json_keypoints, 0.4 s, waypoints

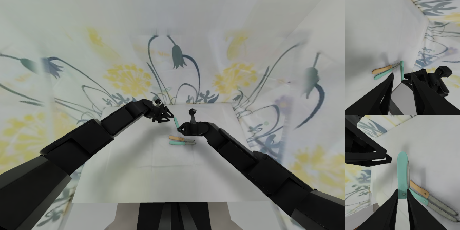R 424 -26 114, 23 68 -70, 22 -73 -64, 19. L 491 32 133, -4 -78 -62, 19 -62 76, 39. Base. Camera 223 23 641, 49 -1 -87, 0 -100 1
{"right": {"points": [396.6, -107.3, 198.0, 420.0, -11.7, 126.6, 428.4, -40.1, 101.9]}, "left": {"points": [494.8, 126.3, 207.4, 496.0, 14.4, 155.2, 485.1, 50.5, 110.4]}, "base": [0.0, 0.0, 0.000]}

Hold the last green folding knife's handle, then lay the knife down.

{"right": {"points": [396.6, -107.0, 198.1, 422.0, -18.4, 120.6, 426.4, -33.1, 107.8]}, "left": {"points": [495.2, 96.1, 189.4, 498.0, -15.3, 135.9, 486.8, 22.2, 90.6]}}
